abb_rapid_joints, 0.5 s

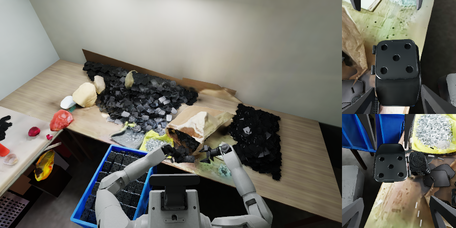R joints -14 -46 19 89 -12 -8 78, 543 -252 172, 4 81 -59, 100 -5 -1, 80. L joints 43 26 -65 -89 16 31 47, 537 -131 151, 0 -72 -70, -100 4 -4, 55. Camera -64 31 1389, 65 -4 -76, -2 -100 3
T_ROB_R: MoveAbsJ [-13.8,-45.7,18.5,88.6,-12.2,-8.4,77.9], vmax, fine, tool0;
T_ROB_R: g_MoveTo 79.8;
T_ROB_L: MoveAbsJ [42.7,26.4,-65.1,-89.2,16.2,30.8,46.5], vmax, fine, tool0;
T_ROB_L: g_MoveTo 55.2;

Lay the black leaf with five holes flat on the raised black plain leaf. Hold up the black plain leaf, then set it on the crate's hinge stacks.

T_ROB_R: MoveAbsJ [-13.1,-49.3,16.9,86.5,-15.3,-5.7,79.9], vmax, fine, tool0;
T_ROB_R: g_MoveTo 90.0;
T_ROB_L: MoveAbsJ [40.9,35.2,-63.0,-93.1,17.7,27.3,48.7], vmax, fine, tool0;
T_ROB_L: g_MoveTo 35.8;
